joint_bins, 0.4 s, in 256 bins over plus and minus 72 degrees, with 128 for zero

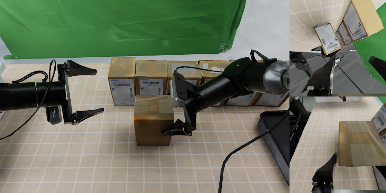R joints 14 105 -62 59 53 -110, 314 -50 98, 1 72 -69, 100 -3 -1, 99. L joints 8 91 -44 -89 64 -22, 332 137 184, 40 -85 -34, 87 23 45, 99. Camera 14 1 519, 67 2 -75, 0 -100 -2

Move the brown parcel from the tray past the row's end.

121 119 125 118 139 136 255 123 131 120 137 129 178 255
